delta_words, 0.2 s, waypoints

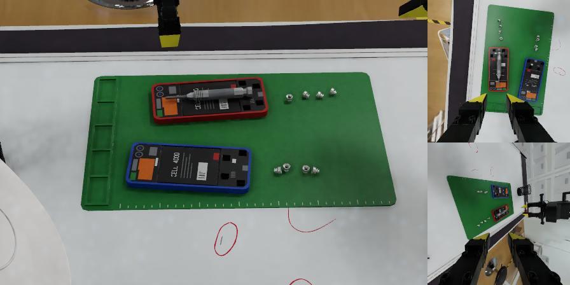R 225 642 836, -71 69 13, -67 -72 17, 35. L -54 698 855, 0 100 1, 10 1 -99, 35. Camera 846, 0 73 68, 100 0 0

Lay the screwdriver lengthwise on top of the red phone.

R right 0 close 1 L up 3 near 5 tipaway 0 open 1
